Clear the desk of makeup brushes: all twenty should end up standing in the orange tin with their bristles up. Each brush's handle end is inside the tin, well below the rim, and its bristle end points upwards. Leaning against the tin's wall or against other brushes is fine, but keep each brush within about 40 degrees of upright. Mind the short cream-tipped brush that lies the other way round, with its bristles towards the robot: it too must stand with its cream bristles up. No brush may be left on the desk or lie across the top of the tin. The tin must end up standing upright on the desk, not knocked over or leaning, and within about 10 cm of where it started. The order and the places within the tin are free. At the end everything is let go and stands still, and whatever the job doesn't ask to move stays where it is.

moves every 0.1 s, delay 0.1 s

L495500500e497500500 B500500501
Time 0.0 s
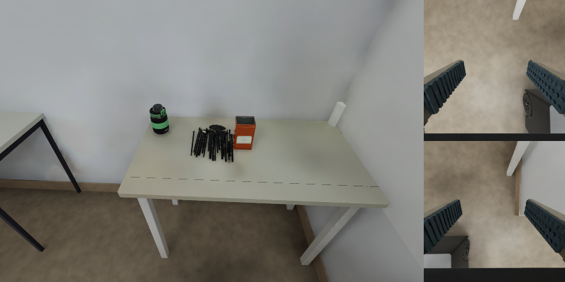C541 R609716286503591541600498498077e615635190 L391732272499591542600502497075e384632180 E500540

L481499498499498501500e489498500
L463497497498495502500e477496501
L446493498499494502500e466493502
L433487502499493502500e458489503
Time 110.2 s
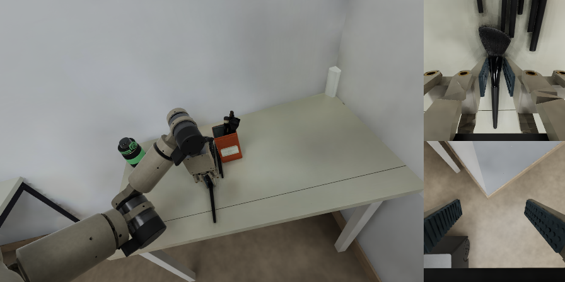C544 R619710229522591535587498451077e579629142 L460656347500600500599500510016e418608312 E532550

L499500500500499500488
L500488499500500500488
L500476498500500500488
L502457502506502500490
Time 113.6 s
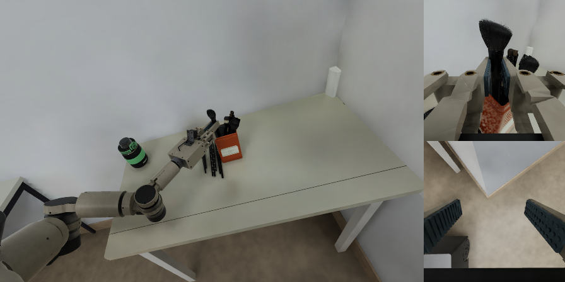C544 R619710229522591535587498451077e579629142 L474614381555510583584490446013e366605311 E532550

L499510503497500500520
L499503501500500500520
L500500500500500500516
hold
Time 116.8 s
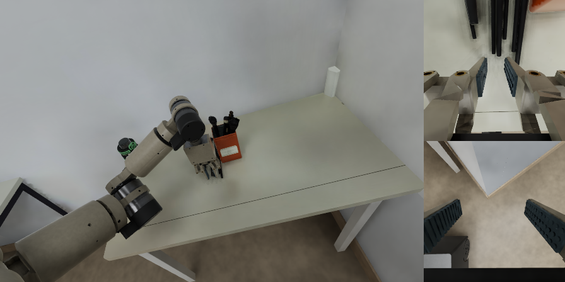C544 R619710229522591535587498451077e579629142 L462652354500600500600500510023e416600320 E532550

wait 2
L501504500
L501508500
L500508501
L499507502
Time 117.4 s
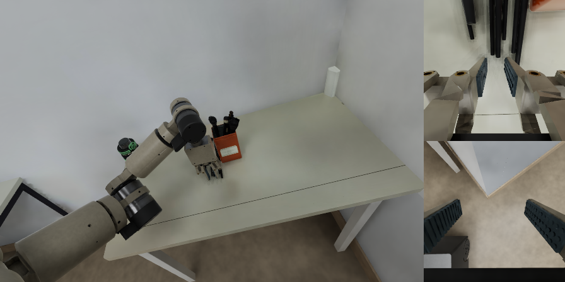C544 R619710229522591535587498451077e579629142 L462654354501600500600499509023e416601319 E532550

L499504505
L499502507
L499501508
L499500508
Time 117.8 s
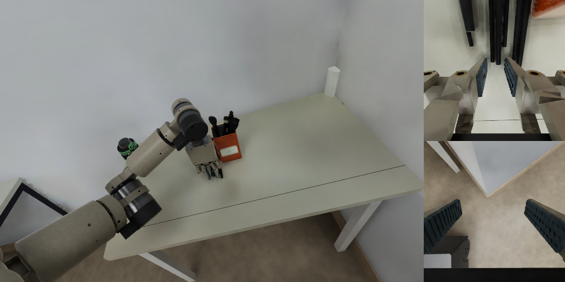C544 R619710229522591535587498451077e579629142 L462655356501600500600499509023e416600320 E532550

L499500504500499501477
L499500501500499501477
L500500500500500500487
L500500500500500500491
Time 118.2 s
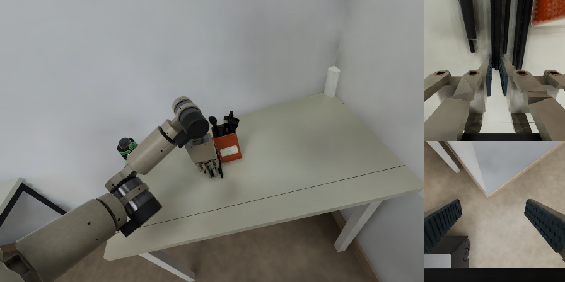C544 R619710229522591535587498451077e579629142 L461656358500600500599500510009e416599320 E532550

L501493491500500500491
L502486483500500500491
L504492463
L506499446
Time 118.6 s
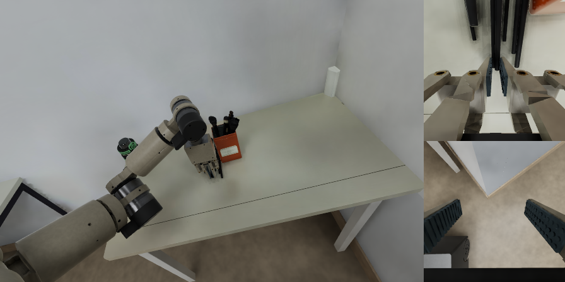C544 R619710229522591535587498451077e579629142 L462652352500600500599500510010e416601318 E532550

L507502441
L507501441e501519478
L505502452e498513485
L503504464
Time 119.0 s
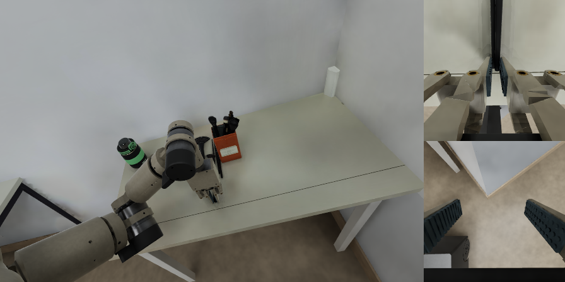C544 R619710229522591535587498451077e579629142 L465652328500600500599500511010e417610309 E532550

L502507478
L501510490
L500506496500500500520e492500504
L500501499500500500520e493496508
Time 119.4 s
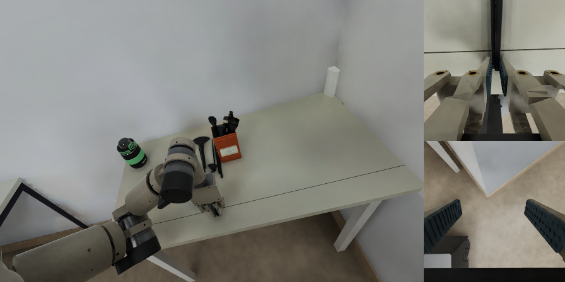C544 R619710229522591535587498451077e579629142 L465655319500600500599500510011e417613306 E532550

L498495512501500500516
L497491522
L495494543
L494498561
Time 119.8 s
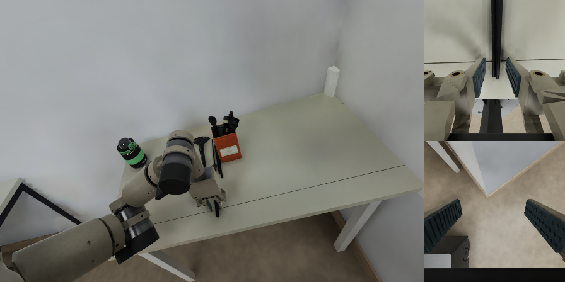C544 R619710229522591535587498451077e579629142 L465653327500600500600500510028e415609311 E532550

L494498550e490476527
L495498534e493481519
L497499518
L499500504
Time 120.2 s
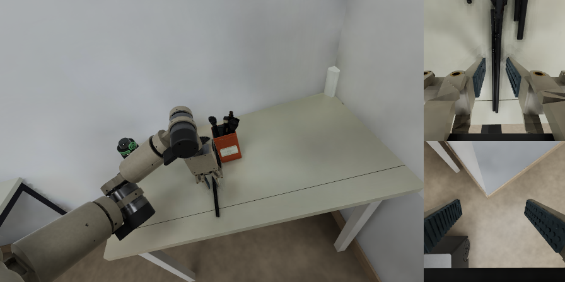C544 R619710229522591535587498451077e579629142 L463653345500600500600500510028e411601320 E532550

hold
hold
L499501510
L499503520
L499504517
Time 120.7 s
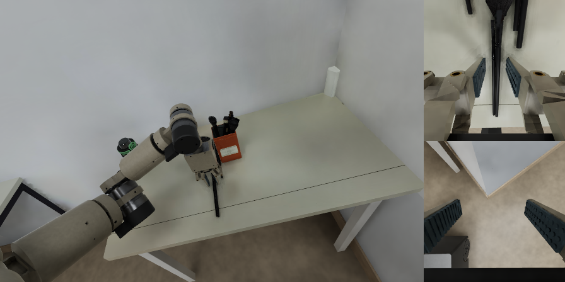C544 R619710229522591535587498451077e579629142 L463653348500600500600500510028e411600321 E532550

L499504511
L499505506
L499505502
L499503500500500500472
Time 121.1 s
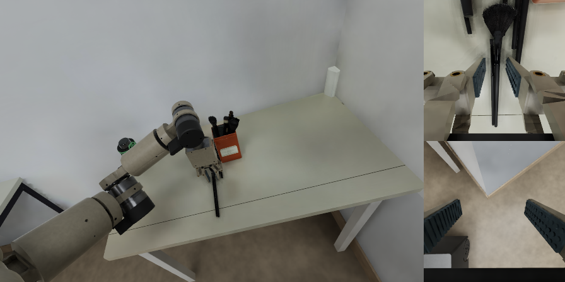C544 R619710229522591535587498451077e579629142 L462655353500600500600500510028e411599322 E532550

L500501500500500500472
L500501500500500500483
L500500499500500500489
L500488499500500500489
